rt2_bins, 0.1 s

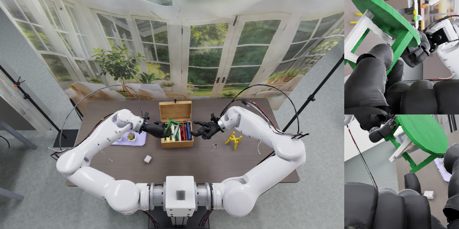R 392 -82 406, 56 81 -18, 78 -43 46, 42, tips 2 -114 199, 8 -172 195, -2 -123 118, 10 -123 107, 24 -120 99. L 378 53 425, 48 -63 -61, -58 -75 31, 7, tips -12 131 192, -16 148 189, -28 122 116, -12 121 111, 6 120 103. Camera -180 16 1365, 57 1 -82, -1 -100 -2

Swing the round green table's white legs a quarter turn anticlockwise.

0 115 140 130 122 129 123 69 124 131 129 125 124 129 128 128 128 128 128 128 128 128 128 128 128 128 128 128 128 255 128 128 128 128 128 128 128 128 128 128 128 128 128 128 128
